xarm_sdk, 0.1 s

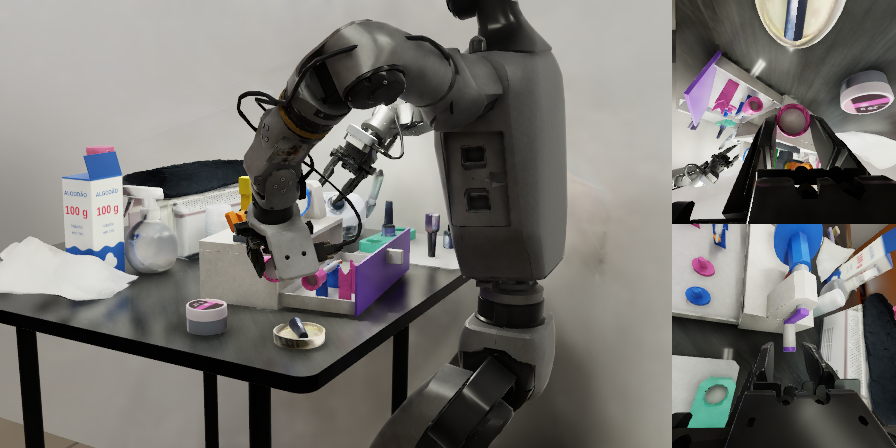R 332 -159 114, 31 66 -69, 86 13 50, 32. L 215 191 80, 31 -49 -82, 64 74 -20, 33. Camera -322 1008 340, 47 -86 -21, -88 -48 1
right.set_servo_cartesian([332.4, -158.8, 114.2, 144.1, -31.5, 119.1])
right.set_gripper_position(337)
left.set_servo_cartesian([215.0, 191.3, 79.5, -166.5, 32.8, 146.6])
left.set_gripper_position(348)

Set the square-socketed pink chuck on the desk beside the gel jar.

right.set_servo_cartesian([332.4, -159.1, 114.1, 144.1, -31.4, 119.0])
right.set_gripper_position(338)
left.set_servo_cartesian([221.9, 205.7, 74.3, -169.9, 32.6, 143.2])
left.set_gripper_position(0)
